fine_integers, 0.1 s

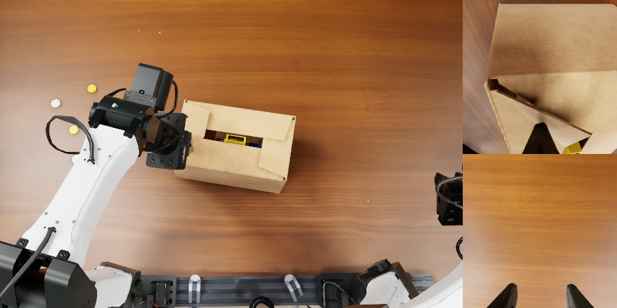R 199 -374 191, 77 2 -64, 1 -100 -1, 35. L 275 119 151, 10 -35 -93, 98 -14 16, 0. Camera 29 37 896, 30 -1 -95, -1 -100 0
19856,-37361,19093,-28323,-134,-13198,3526,27499,11943,15115,21356,17951,-2179,0

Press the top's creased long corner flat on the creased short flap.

19855,-37378,19094,-28329,-126,-13187,3568,28676,11838,16876,21087,17764,-1968,0
